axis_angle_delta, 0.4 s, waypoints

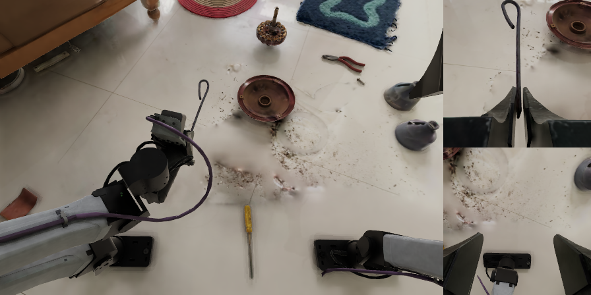R 276 -353 306, 47 1 -88, 1 -100 -1, 87. L 283 118 126, 95 -25 -20, -26 -97 2, 8. Camera 42 23 580, 40 2 -91, 2 -100 -1

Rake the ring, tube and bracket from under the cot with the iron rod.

left position: 0.7 0.3 1.3; rotation: -0.31 -0.28 -0.91 2.0; gripper: 0.0
